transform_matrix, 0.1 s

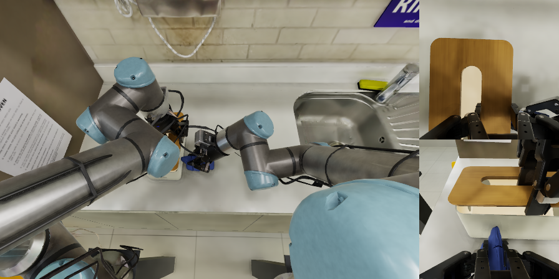R 368 76 55, -1 64 -76, 100 1 0, 23. L 414 132 118, 0 -13 -99, 3 -99 13, 47. Camera 80 -9 755, 47 3 -88, 3 -100 -2
right matrix: -0.008 1.000 -0.010 0.368 0.765 0.013 0.644 0.076 0.644 -0.003 -0.765 0.055; gripper: 0.023
left matrix: 1.000 0.031 -0.003 0.414 0.030 -0.991 -0.127 0.132 -0.007 0.127 -0.992 0.118; gripper: 0.047

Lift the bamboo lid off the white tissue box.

right matrix: -0.012 1.000 -0.008 0.370 0.764 0.015 0.645 0.076 0.645 0.001 -0.764 0.056; gripper: 0.000
left matrix: 1.000 0.030 0.001 0.415 0.030 -0.992 -0.125 0.132 -0.003 0.125 -0.992 0.126; gripper: 0.007
